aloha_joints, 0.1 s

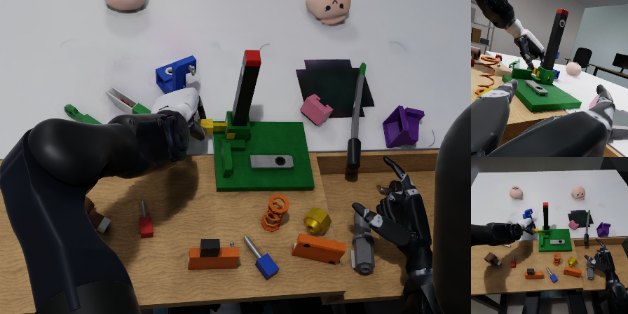R joints -2 -2 -4 9 8 -20 10, 429 -175 82, 54 82 19, 77 -57 26, 87, tips -2 76 172, -6 180 180, -16 93 120, -33 96 122, -55 97 120. L joints -81 30 -115 23 -63 13 26, 583 96 44, 0 -49 -87, 100 -1 0, 18, tips 0 113 157, 0 156 167, 8 104 106, 27 105 107, 46 109 110. Camera 3 195 849, 53 -16 -83, -9 -99 13
[-1.414, 0.532, -2.009, 0.409, -1.092, 0.235, 0.449, 0.20, 0.000, 0.113, 0.157, 0.000, 0.156, 0.167, 0.008, 0.104, 0.106, 0.027, 0.105, 0.107, 0.046, 0.109, 0.110, -0.036, -0.039, -0.078, 0.157, 0.141, -0.350, 0.168, 1.00, -0.002, 0.076, 0.172, -0.006, 0.180, 0.180, -0.016, 0.093, 0.120, -0.033, 0.096, 0.122, -0.055, 0.097, 0.120]

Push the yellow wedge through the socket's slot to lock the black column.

[-1.412, 0.509, -2.000, 0.414, -1.098, 0.240, 0.460, 0.00, 0.000, 0.113, 0.157, 0.000, 0.156, 0.167, 0.008, 0.104, 0.106, 0.027, 0.105, 0.107, 0.046, 0.109, 0.110, -0.036, -0.039, -0.078, 0.157, 0.141, -0.350, 0.168, 1.00, -0.002, 0.076, 0.172, -0.006, 0.180, 0.180, -0.016, 0.093, 0.120, -0.033, 0.096, 0.122, -0.055, 0.097, 0.120]
